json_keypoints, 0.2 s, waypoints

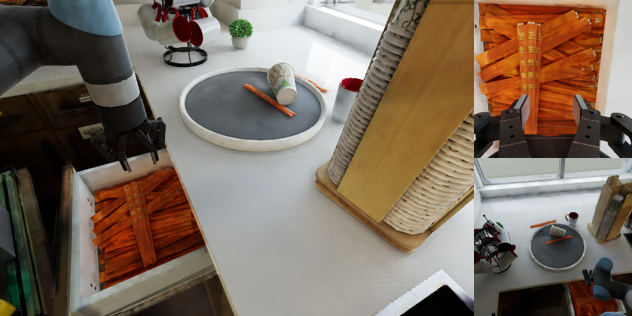R 359 -104 44, 0 0 -100, 98 -20 0, 45. Camera 284 -514 405, 47 55 -69, 77 -63 2
{"arm": {"points": [359.0, -104.9, 164.0, 326.9, -97.9, 44.0, 391.0, -111.0, 43.9]}}

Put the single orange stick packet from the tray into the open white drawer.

{"arm": {"points": [420.3, -116.6, 179.5, 388.3, -110.5, 59.5, 452.8, -121.9, 59.6]}}
